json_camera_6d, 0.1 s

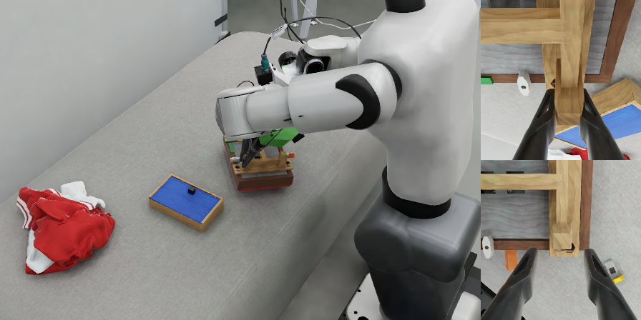R 74 -100 1367, -44 70 57, -22 -69 68, 29. L 13 -1 1308, -31 71 63, 22 70 -68, 14. Camera 895, 1 -77 -64
{"right": {"position": [0.074, -0.100, 1.367], "rotation": [-0.872, -0.174, -0.457, -0.220, -0.695, 0.685], "gripper": 0.029}, "left": {"position": [0.013, -0.001, 1.308], "rotation": [0.927, 0.073, 0.368, 0.216, 0.698, -0.683], "gripper": 0.014}}

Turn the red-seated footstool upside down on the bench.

{"right": {"position": [0.074, -0.100, 1.367], "rotation": [-0.872, -0.175, -0.458, -0.220, -0.696, 0.684], "gripper": 0.030}, "left": {"position": [0.011, 0.000, 1.308], "rotation": [0.927, 0.075, 0.368, 0.215, 0.696, -0.685], "gripper": 0.000}}
